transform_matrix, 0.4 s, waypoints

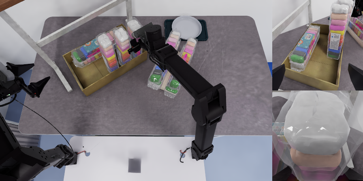R 527 -32 208, 73 47 -49, 54 -84 1, 41. L 314 348 298, 69 -60 -40, -65 -76 0, 88. Camera 10 -20 868, 35 0 -94, -4 -100 -1
right matrix: 0.409 0.542 0.734 0.527 0.270 -0.840 0.470 -0.032 0.872 0.006 -0.490 0.208; gripper: 0.041
left matrix: 0.301 -0.654 0.694 0.314 -0.261 -0.756 -0.600 0.348 0.917 0.000 -0.398 0.298; gripper: 0.088

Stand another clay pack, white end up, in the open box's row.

right matrix: 0.423 0.535 0.731 0.527 0.280 -0.845 0.456 -0.033 0.862 0.012 -0.507 0.204; gripper: 0.055
left matrix: 0.302 -0.654 0.694 0.315 -0.259 -0.757 -0.600 0.349 0.917 0.002 -0.398 0.298
